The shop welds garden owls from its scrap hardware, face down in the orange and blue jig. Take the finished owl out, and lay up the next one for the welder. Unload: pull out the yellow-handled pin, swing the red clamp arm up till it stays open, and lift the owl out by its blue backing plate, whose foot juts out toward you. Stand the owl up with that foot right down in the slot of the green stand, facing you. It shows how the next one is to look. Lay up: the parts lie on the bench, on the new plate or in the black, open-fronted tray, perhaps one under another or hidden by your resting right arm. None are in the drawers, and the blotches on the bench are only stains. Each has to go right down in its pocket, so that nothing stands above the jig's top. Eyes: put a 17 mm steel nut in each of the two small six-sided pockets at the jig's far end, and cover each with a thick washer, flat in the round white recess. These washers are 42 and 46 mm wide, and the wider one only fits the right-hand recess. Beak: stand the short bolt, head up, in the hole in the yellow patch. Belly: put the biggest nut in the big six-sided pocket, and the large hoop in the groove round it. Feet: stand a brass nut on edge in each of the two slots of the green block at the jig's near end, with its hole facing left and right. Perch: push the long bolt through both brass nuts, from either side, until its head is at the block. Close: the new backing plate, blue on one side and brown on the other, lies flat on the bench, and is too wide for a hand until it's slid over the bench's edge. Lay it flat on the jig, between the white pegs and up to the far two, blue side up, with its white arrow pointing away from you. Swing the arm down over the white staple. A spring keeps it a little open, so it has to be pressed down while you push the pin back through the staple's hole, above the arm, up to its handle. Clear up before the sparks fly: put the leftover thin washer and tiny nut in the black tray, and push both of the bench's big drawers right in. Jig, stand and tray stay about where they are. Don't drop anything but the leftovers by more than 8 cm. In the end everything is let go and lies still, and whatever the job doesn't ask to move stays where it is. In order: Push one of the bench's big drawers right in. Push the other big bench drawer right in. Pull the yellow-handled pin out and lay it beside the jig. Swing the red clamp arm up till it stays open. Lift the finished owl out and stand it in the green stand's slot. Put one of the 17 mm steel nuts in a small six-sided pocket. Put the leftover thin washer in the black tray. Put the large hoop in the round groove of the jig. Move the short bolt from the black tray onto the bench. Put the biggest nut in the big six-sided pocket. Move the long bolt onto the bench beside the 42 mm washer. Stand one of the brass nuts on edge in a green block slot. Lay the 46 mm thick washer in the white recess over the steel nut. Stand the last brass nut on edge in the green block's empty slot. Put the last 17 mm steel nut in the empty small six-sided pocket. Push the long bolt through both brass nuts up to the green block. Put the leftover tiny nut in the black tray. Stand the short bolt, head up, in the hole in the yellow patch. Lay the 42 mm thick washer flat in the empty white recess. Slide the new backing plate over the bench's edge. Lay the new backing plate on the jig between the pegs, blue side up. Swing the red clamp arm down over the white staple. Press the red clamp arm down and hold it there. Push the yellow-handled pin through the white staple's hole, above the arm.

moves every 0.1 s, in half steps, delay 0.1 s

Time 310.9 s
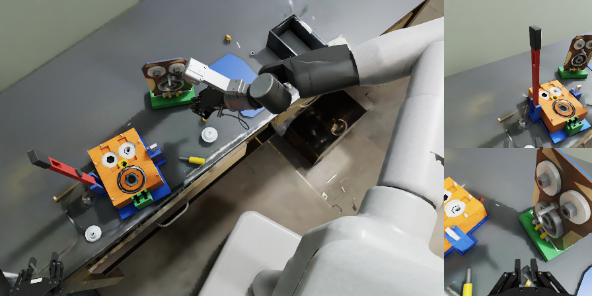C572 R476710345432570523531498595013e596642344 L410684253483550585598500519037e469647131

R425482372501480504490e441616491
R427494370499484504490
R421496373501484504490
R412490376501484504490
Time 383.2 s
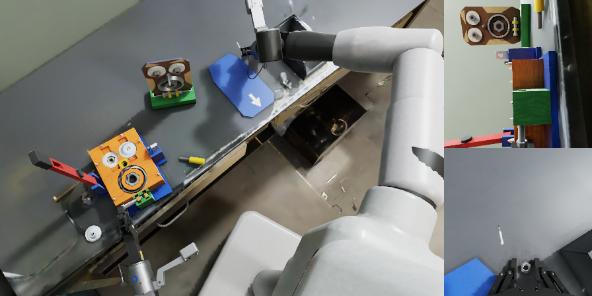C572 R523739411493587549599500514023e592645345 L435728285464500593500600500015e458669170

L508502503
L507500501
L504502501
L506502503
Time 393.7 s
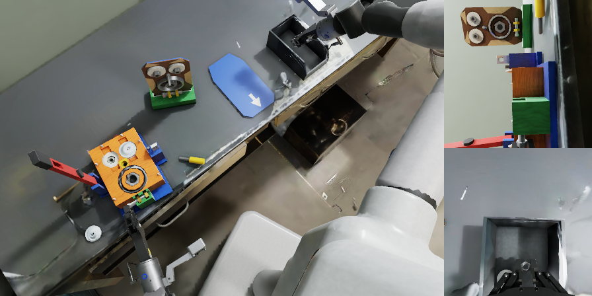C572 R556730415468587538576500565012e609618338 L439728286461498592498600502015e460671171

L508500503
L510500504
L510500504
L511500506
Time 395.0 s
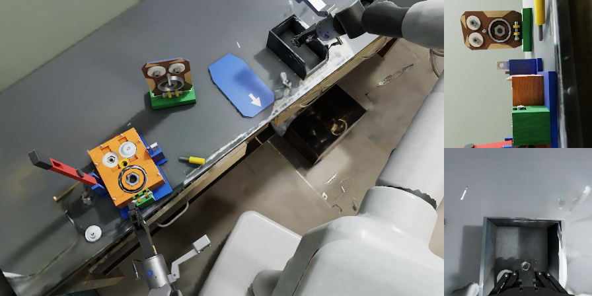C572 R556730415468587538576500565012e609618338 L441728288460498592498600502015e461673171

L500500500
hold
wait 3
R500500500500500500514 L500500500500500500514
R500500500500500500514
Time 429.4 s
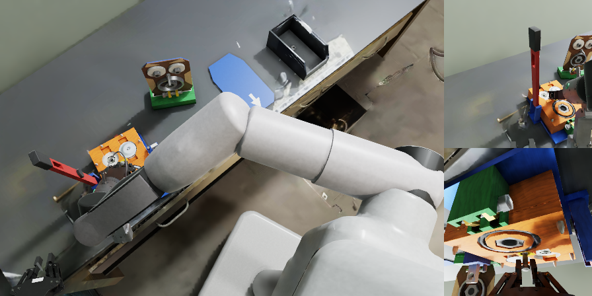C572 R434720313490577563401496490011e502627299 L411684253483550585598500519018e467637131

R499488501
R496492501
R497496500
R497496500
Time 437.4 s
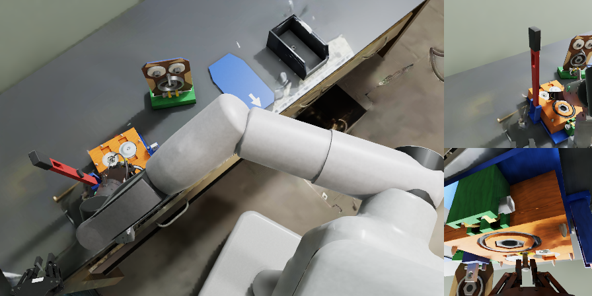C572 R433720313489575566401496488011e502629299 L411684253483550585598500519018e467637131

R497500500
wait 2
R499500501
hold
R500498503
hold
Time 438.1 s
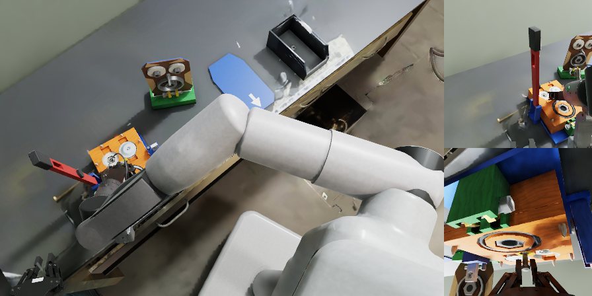C572 R433720313489575566401496488011e502629300 L411684253483550585598500519018e467637131

R501498501
hold
R501498501
R503500500
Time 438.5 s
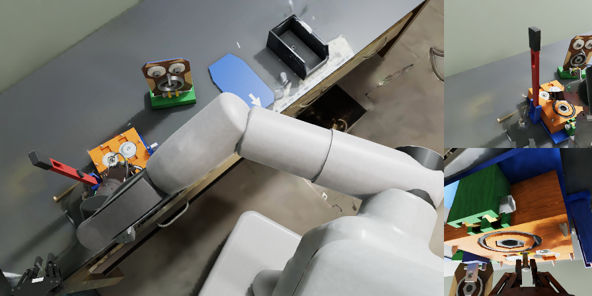C572 R434720313489575565401496488011e502629300 L411684253483550585598500519018e467637131

hold
R501502499
R503506497
R503506497
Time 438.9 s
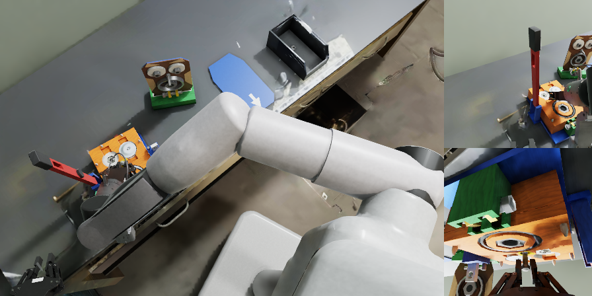C572 R434720313489575566401496488011e502629300 L411684253483550585598500519018e467637131

R501506496
R501506496
R501506496
R499504496
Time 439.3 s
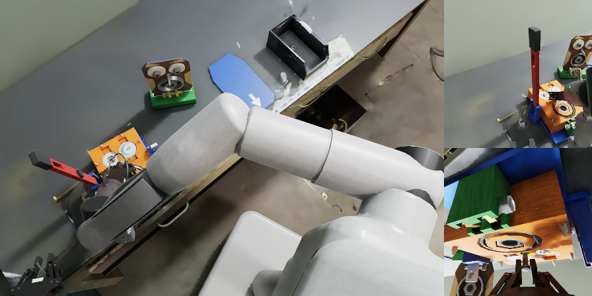C572 R434720313489574566401496488011e502629300 L411684253483550585598500519018e467637131

R499504496
R499504496
R499502496
R497502497
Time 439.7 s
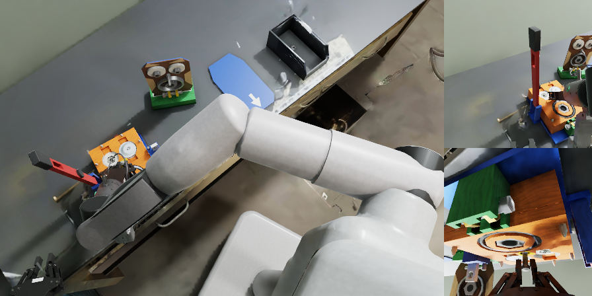C572 R434720313489575566401496489011e502629299 L411684253483550585598500519018e467637131

R497502497
hold
R497502500
hold
R497500500
R499500501
R500498500
hold
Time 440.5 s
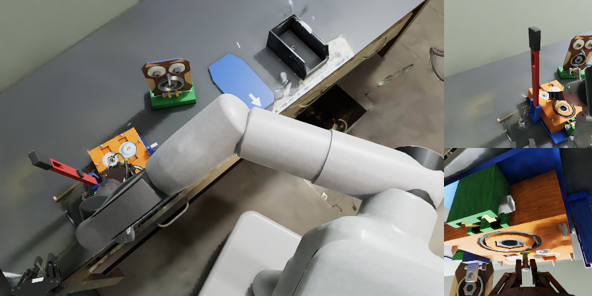C572 R434720313489575566401496488011e502629300 L411684253483550585598500519018e467637131

R501500501
R501504501
R501504499
R501504499
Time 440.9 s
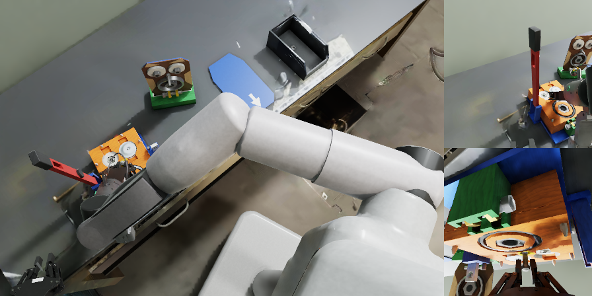C572 R434720313489575566401496488011e502629300 L411684253483550585598500519018e467637131

R503504497
R503504497
R501504496
R501504496
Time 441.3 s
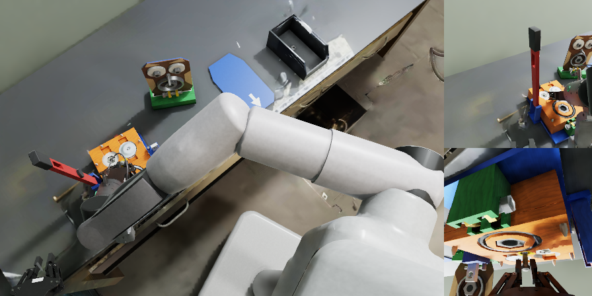C572 R434720313489575566401496488011e502629300 L411684253483550585598500519018e467637131

R501504496
R500504494
R500504494
R500504494
R499504496
R497504494
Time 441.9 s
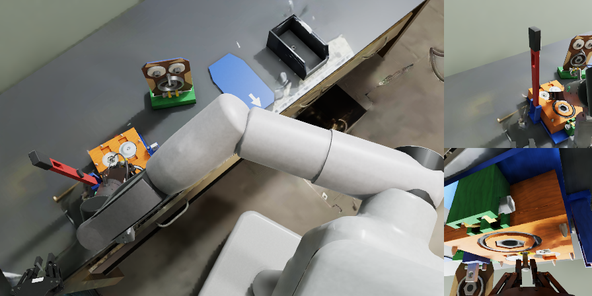C572 R434720313489574566401496489011e502629299 L411684253483550585598500519018e467637131

R497502494
R497502497
R497502497
R497500497
R497498500
hold
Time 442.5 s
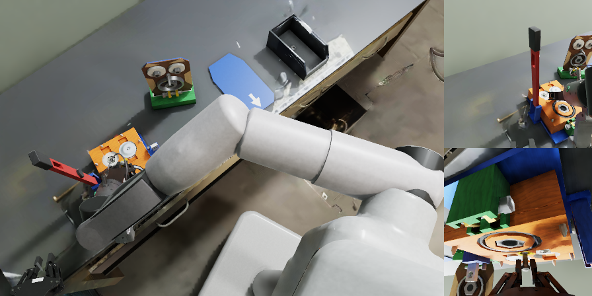C572 R434720313490575566401496488011e502629299 L411684253483550585598500519018e467637131

hold
R500498500
hold
R500500500
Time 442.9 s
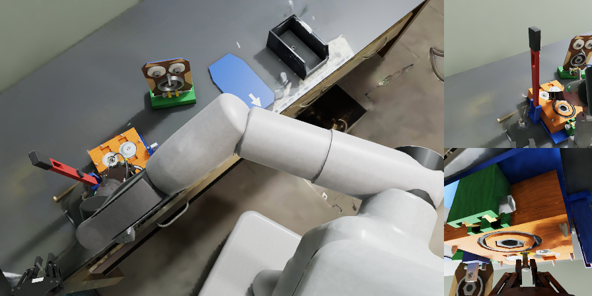C572 R434720313489575566401496488011e502629300 L411684253483550585598500519018e467637131

R500504500
R501506499
R501506499
R503504497
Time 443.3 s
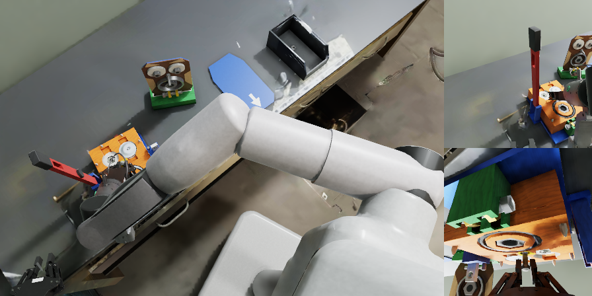C572 R434720313489575566401496488011e502629300 L411684253483550585598500519018e467637131

R503504497
R503504497
R501504496
R501504496
R501504496
R500504494
R500502494
R500502494
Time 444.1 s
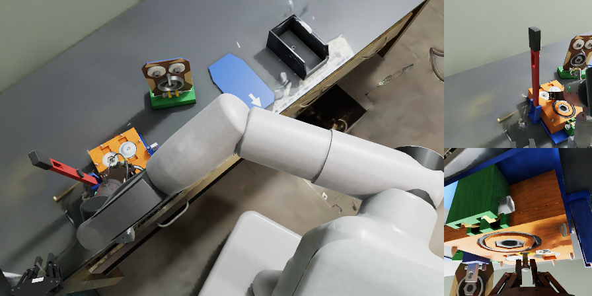C572 R433720313489574566401496488011e502629300 L411684253483550585598500519018e467637131

R499502496
R499502496
R500502497
R499502499
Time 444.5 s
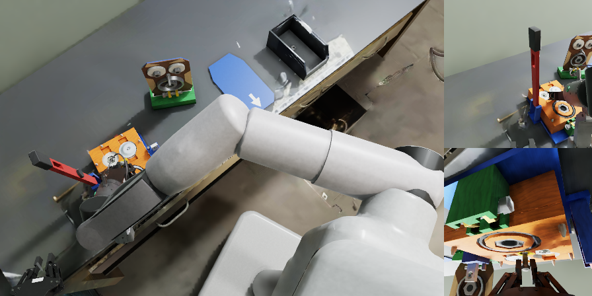C572 R433720313489575566401496488011e502629299 L411684253483550585598500519018e467637131

hold
R499502499
R500500500
R499498501
R501498501
hold
R501500501
R501502501
R503504500
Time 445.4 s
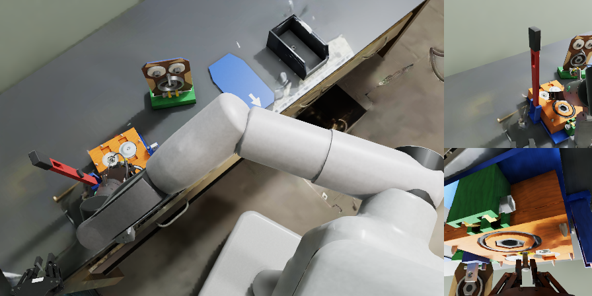C572 R433720313489575566401496488011e502629300 L411684253483550585598500519018e467637131

R503504500
R503502500
R504502499
R504502499
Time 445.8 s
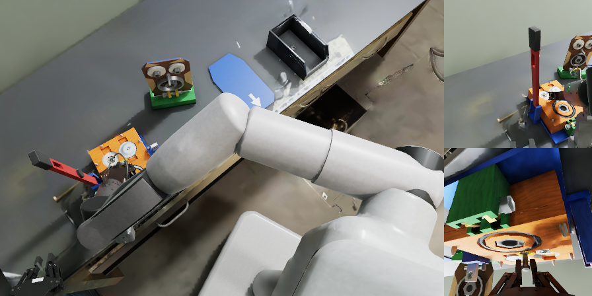C572 R433720313489575566401496488011e502629300 L411684253483550585598500519018e467637131

R504502499
R503502497
R503502497
R501502496
R501502496
R500502497
hold
R497502497
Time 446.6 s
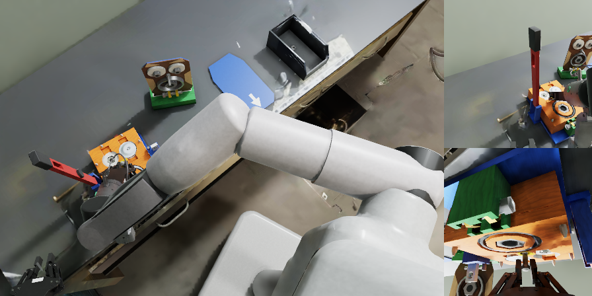C572 R434720313489574566401496488011e502629300 L411684253483550585598500519018e467637131

hold
R497500500
hold
R496498501
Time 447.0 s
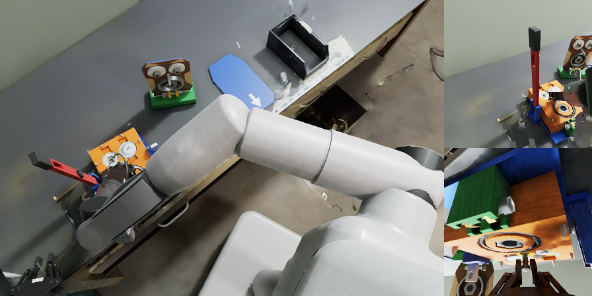C572 R434720313489575566401496488011e502629299 L411684253483550585598500519018e467637131

R497498503
R497496503
R497496503
R499496504
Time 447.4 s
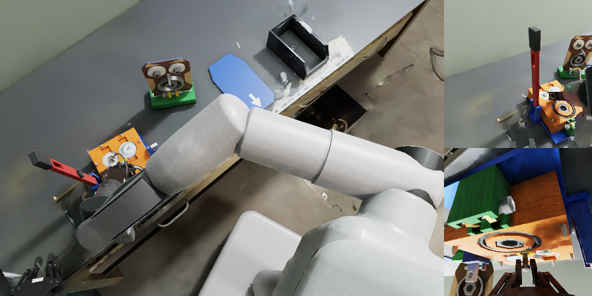C572 R434720313489575566401496488011e502629300 L411684253483550585598500519018e467637131

R499496504
R499496504
R500498503
hold
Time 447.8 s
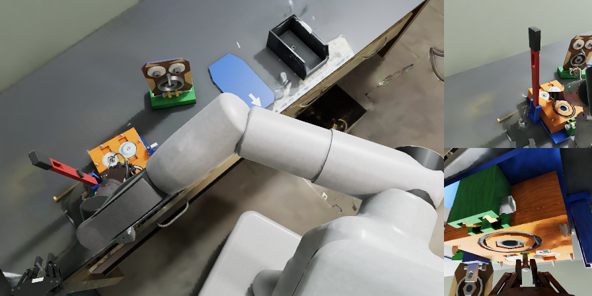C572 R434720313489575565401496488011e502629300 L411684253483550585598500519018e467637131

R500498503
R501502501
R501506501
R503508500
R501508499
R501506499
R500504497
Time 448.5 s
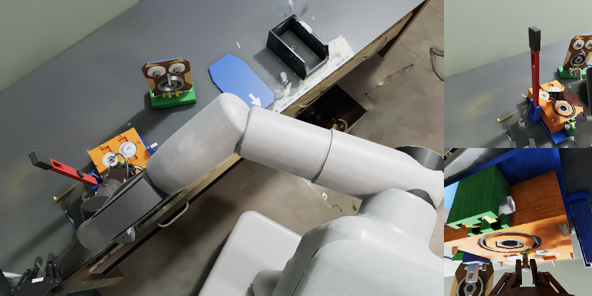C572 R434720313489575566401496488011e502629300 L411684253483550585598500519018e467637131

R500504497
R499504499
R499502499
R497502497
R496502499
R496502499
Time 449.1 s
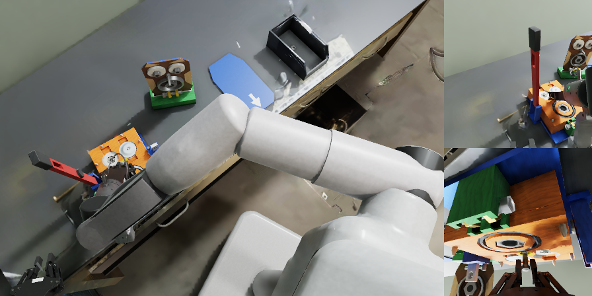C572 R434720313490575566401496489011e502629300 L411684253483550585598500519018e467637131

R497502500
hold
R496500501
R496500501
R497500503
R500500500
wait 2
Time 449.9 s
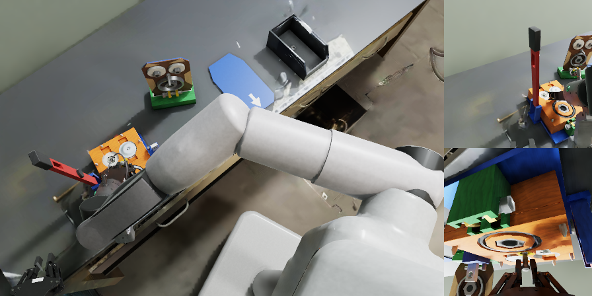C572 R434720313489575566401496488011e502629300 L411684253483550585598500519018e467637131

hold
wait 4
R500494500
R500488500
R500490500
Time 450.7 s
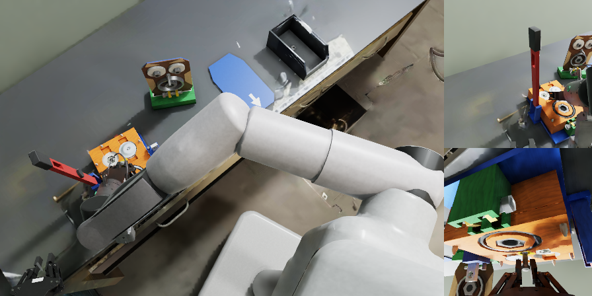C572 R434720313489575566401496488011e502629300 L411684253483550585598500519018e467637131

R499494499
hold
hold
R499498499496502499490
R499500501492500497490
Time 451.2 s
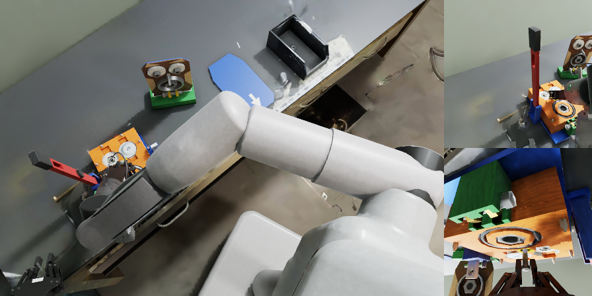C572 R434719313490575565401497488011e502628301 L411684253483550585598500519018e467637131

R499500504490500498490
R497500503489500500490
R499500501489500497490
R499500501489500497490
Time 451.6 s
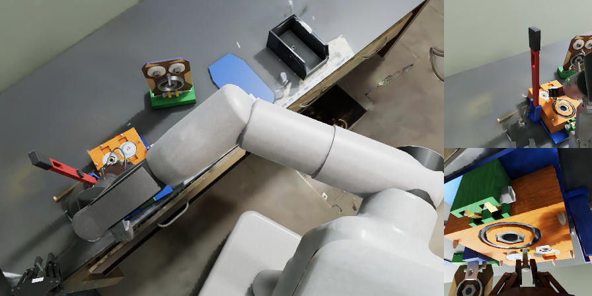C572 R434719314491580559401497488011e503628303 L411684253483550585598500519018e467637131

R497500503490500498490
R497500503490498498490
R499500501489498500490
R499500501489500500490
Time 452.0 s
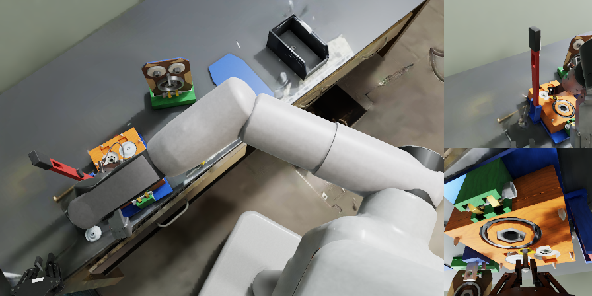C572 R433720314491584554401498488011e504627306 L411684253483550585598500519018e467637131

R499502501493500499490
R499506501
R499510499
R499512499e496498490
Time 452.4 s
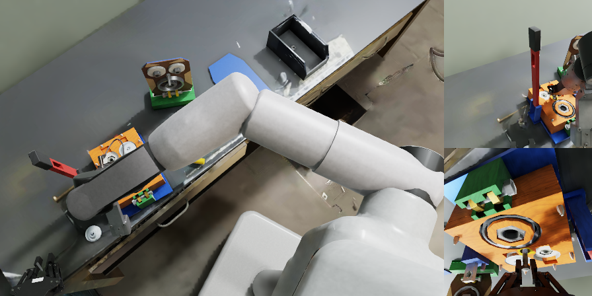C572 R433720314492586551401498488011e505627307 L411684253483550585598500519018e467637131

R500512500e496498490
R500500500
hold
hold
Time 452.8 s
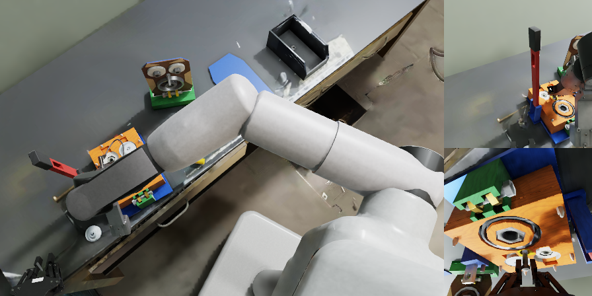C572 R433720314492585551401498488011e504626306 L411684253483550585598500519018e467637131

hold
hold
R500498500
R500494500
R500494500
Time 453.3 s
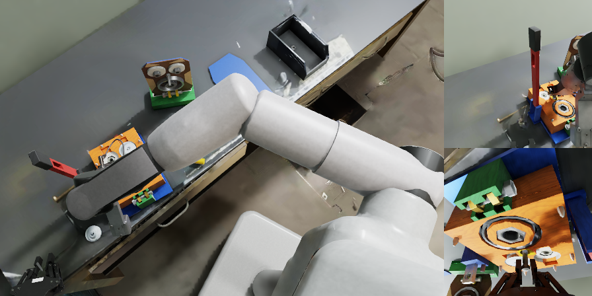C572 R433720314492586551401498488011e505626307 L411684253483550585598500519018e467637131

hold
hold
hold
R500500500497502500490
R500500500493502499490
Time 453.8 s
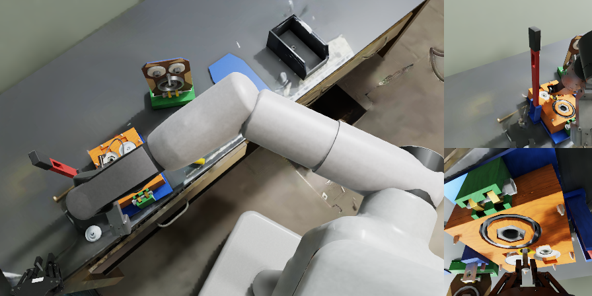C572 R433720314492586550401498488011e505626307 L411684253483550585598500519018e467637131

R500500500493502499490
R500502500493502499490
R501504499490502498490
R503502500490502498490
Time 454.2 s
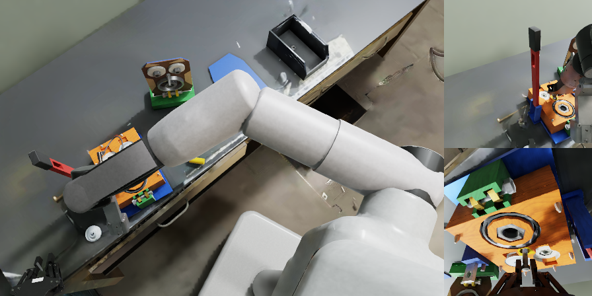C572 R434720314493589546401499489011e505626308 L411684253483550585598500519018e467637131

R500504500
R499506499
R499510499
R499512499
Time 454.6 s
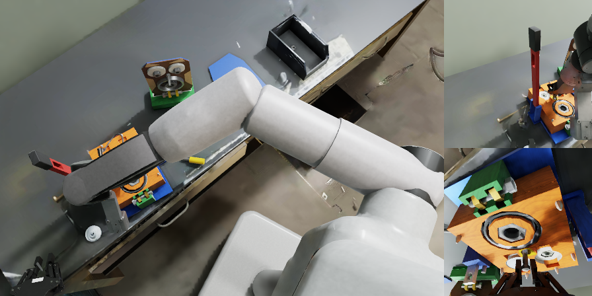C572 R434720314494590544401499489011e506626309 L411684253483550585598500519018e467637131

R500500500
hold
hold
hold
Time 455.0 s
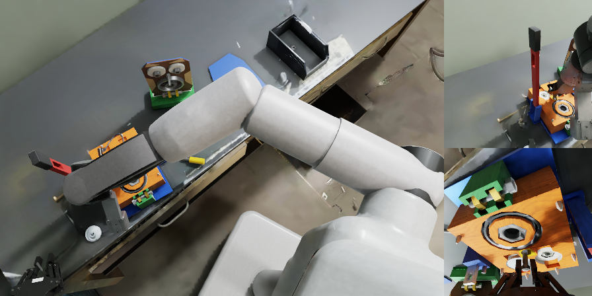C572 R434720315494590544401499489011e506626309 L411684253483550585598500519018e467637131

hold
R499498499
R499494499
R500496500
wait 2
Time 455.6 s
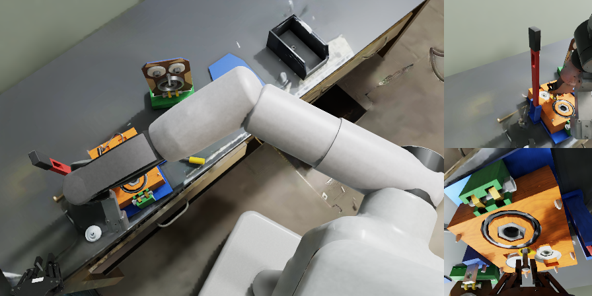C572 R434720315494590544401498489011e506626309 L411684253483550585598500519018e467637131

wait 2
R499500499
R497500497
R496502496
R497502494499502499490
R499506496
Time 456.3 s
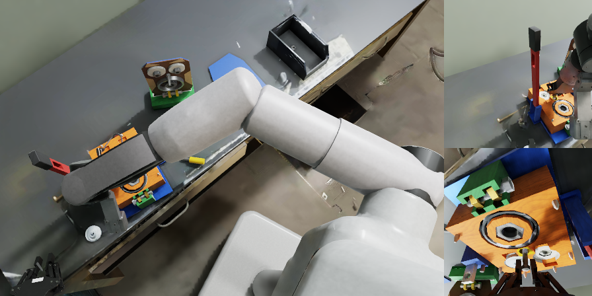C572 R433720314494590543401499490011e506626309 L411684253483550585598500519018e467637131

R499506499
R501510499
R500510500
R500500500
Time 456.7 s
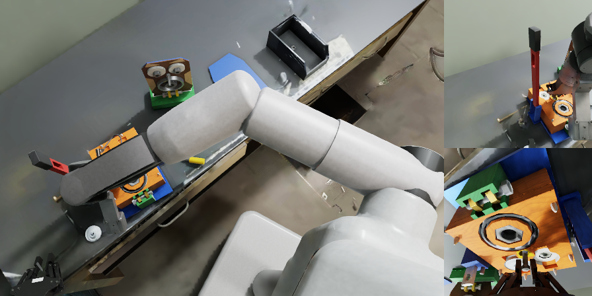C572 R433720314495590543400499490011e505627308 L411684253483550585598500519018e467637131

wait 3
R500498500
R500496500
R500496500506500500490
R501498501513500502490
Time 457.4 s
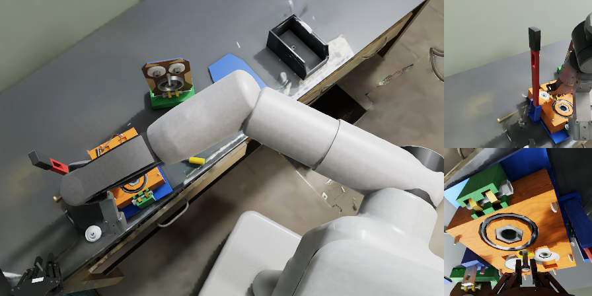C572 R433720314495590544400499490011e505626308 L411684253483550585598500519018e467637131

R503500497516500502490
R503500497516500502490
R501500499508500500490
hold
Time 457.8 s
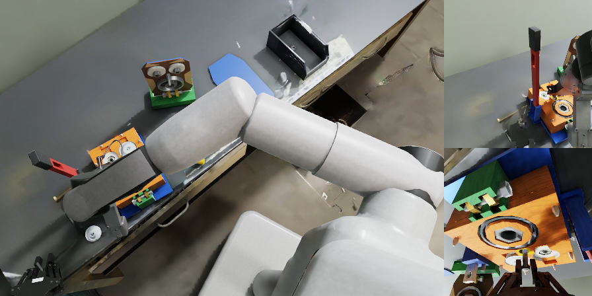C572 R433720314493585552401498490011e504626305 L411684253483550585598500519018e467637131

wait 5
R501502501
R503502500
R501504499
R500504500
R499504501
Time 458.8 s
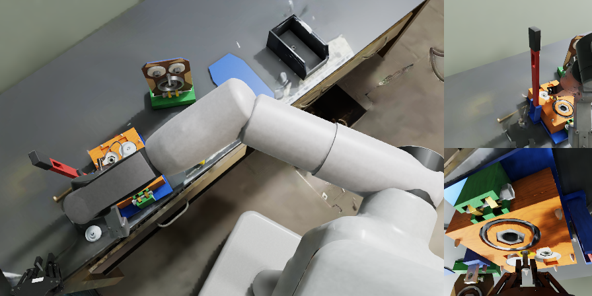C572 R434720314494585552400499490011e504627305 L411684253483550585598500519018e467637131

R499504501
R500500500
hold
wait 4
R497500500
